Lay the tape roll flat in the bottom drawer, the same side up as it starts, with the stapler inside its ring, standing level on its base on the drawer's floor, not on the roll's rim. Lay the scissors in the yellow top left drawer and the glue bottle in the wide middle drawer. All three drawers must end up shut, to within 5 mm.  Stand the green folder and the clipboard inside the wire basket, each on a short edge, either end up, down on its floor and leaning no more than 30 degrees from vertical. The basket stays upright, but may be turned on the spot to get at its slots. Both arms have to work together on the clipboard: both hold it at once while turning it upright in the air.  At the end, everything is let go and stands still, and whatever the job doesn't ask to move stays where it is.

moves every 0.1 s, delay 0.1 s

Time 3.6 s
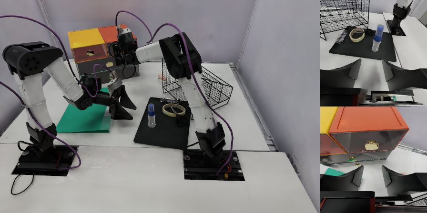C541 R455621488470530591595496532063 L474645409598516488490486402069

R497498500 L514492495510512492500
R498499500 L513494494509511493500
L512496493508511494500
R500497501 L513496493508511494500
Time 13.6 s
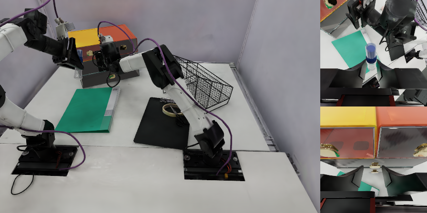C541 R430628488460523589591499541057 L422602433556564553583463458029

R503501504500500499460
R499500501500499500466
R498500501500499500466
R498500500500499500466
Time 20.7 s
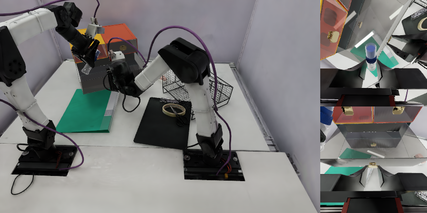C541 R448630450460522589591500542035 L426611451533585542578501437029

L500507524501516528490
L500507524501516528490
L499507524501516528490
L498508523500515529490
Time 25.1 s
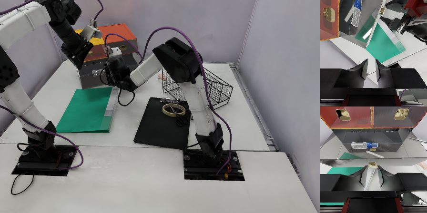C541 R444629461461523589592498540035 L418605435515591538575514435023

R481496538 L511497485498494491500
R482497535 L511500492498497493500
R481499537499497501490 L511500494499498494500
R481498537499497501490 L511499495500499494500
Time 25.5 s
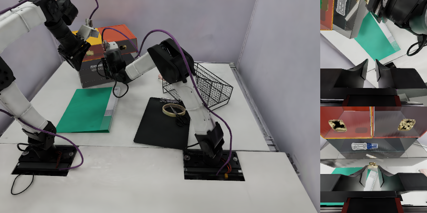C541 R439628472462523590592498540035 L418604431517591537579510440022

R482497535499497501490 L511499495500500494500
R482497534499497501490 L509498496500500495500
R483496532499497501490 L506496499501500496500
R486496523499497501490 L504497501502500497500
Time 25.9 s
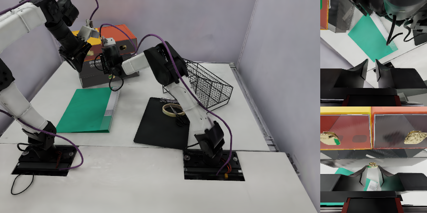C541 R434628484462523590592498539035 L420604429519592535580506440022

R488496518500497501490 L502498502
R490497514500497501490 L501498503
R491496511500497501490 L500499503
R493497507500496501490 L500500502
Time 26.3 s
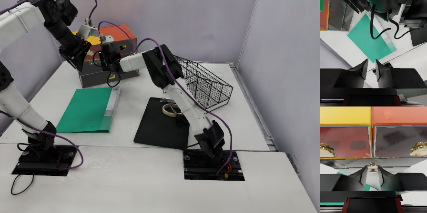C541 R431628489462524590592498539035 L421604429522591537580505440022

R494497503500496502490
R494496504501496502490
R494496503501496502522
R494496503501496502522
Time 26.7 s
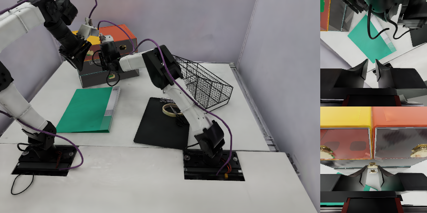C541 R431628490463525589592497539035 L421603430522590537580505440022

R495496504501497502521
R492479505504498508500
R487454505509499513500
R485443505511499515500
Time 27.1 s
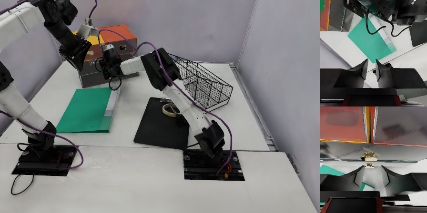C541 R434642490464537586590490542056 L421603430522590537580505440022

R487444506511500515500
R490447507510501514500
R492453505509501512500
R497464497507501509500
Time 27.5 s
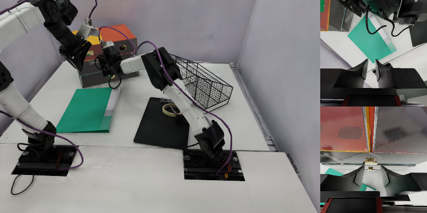C541 R432636491462530587591494542056 L421603430522590537580505440022

R502482489504501505500
R505502483
R505520483497500497500
R504530484495500495500
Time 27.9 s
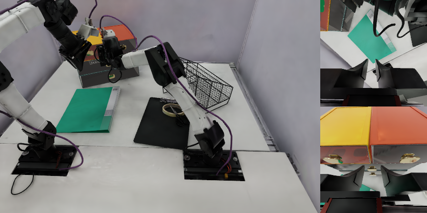C541 R432621490459519589591501542056 L421603430522590537580505440022

R505533486495500494500
R507531486495501494500
R507526485496501495500
R506522485497501496500
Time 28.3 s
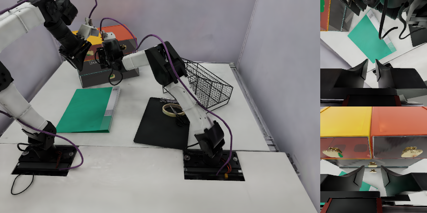C541 R433623487459520589591500542056 L421603430522590537580505440022

R506521485497501496500
R505522488497501496500
R505524491497501495500
R505526493496502495500
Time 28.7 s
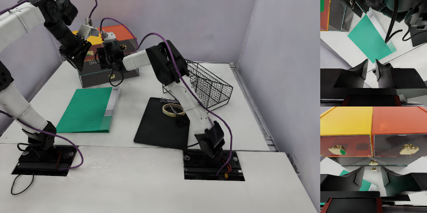C541 R433622485458519589590501543056 L421604430522590537580505440022

R505527494496502495500
R505528494496502494500
R504528494496501494500
R504525494496501495500
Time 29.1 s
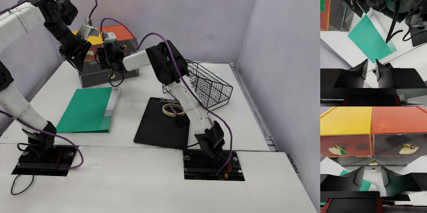C541 R434623485459520589591501542056 L421604430521590537580506440022

R503519496497501496500
R502514498498500497500
R501509500
R501508500
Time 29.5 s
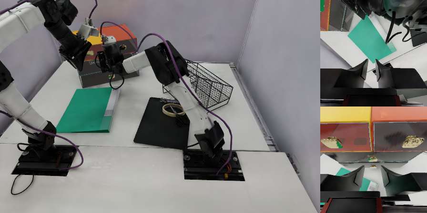C541 R434626483460522589591499541056 L421604430521590537580506440022

R501508500
R501507500
R501508500
R500506500
R500506500
R500506500
R500505500
R500505500
R500504501
R500504501
R500503501
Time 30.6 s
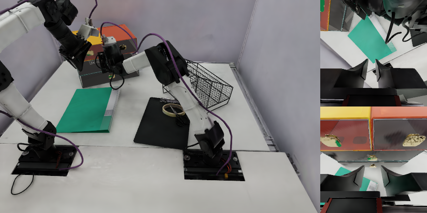C541 R434627483460523589591499541056 L421604430521590537580506440022

R500503501
R500503501
R500502501
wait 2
R500498501
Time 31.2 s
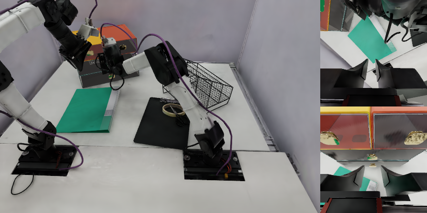C541 R434629483460524589591498541056 L421604430521590537580506440022

R500498501
R500497501
R500498501
R511489500501502499500
R522481499501503498500
R533472498501504497500
R540459497502504498500
R543441499505505500500
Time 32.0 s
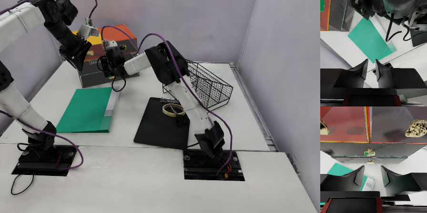C541 R439632482462529588591494541056 L421604430521590537580506440022

R542433499507505501500
R541438497506504500500
R541448495504504499500
R543457494503505498500
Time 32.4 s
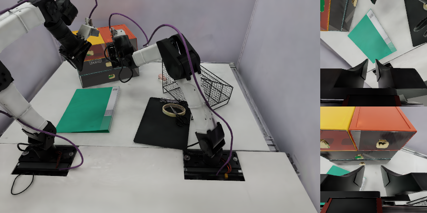C541 R450618483466525591593492537056 L421604430521590537580506440022

R544460494502505497500
R544460493502505497500
R545460492501505498500 L509505499499503501500
R546460491501506499500 L517510497499505501500
